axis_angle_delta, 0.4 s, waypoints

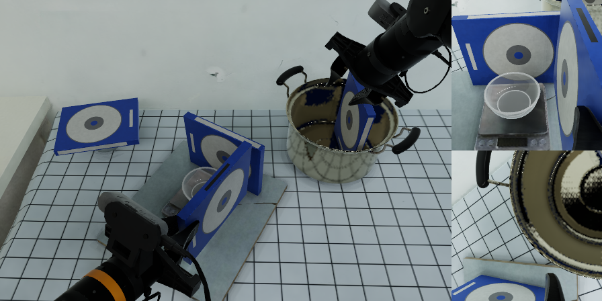R 479 -184 238, 46 22 -86, -47 -76 -45, 41. L 263 72 173, 78 -51 -36, -56 -83 -4, 15. Camera 4 0 620, 67 2 -75, 0 -100 -3

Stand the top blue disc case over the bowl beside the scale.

right position: 1.7 -3.6 0.1; rotation: -0.75 -0.30 0.59 20.6; gripper: 4.4
left position: 0.8 -0.3 -0.7; rotation: -0.56 0.60 0.58 2.6; gripper: 0.0
